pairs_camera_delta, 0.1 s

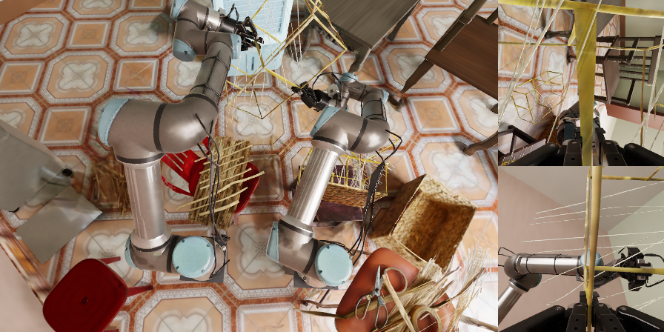R 184 -306 984, -80 -16 -58, -16 -88 45, 7. L 39 -467 946, 88 15 45, 46 -49 -74, 18. Camera 1471, 2 -38 -93

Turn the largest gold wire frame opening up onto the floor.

R: position x=+6 y=+1 z=+2 rotation rx=+0.0 ry=+0.0 rz=-0.1 grip=-7 | L: position x=-5 y=-1 z=-4 rotation rx=+0.1 ry=+0.0 rz=+0.0 grip=+18
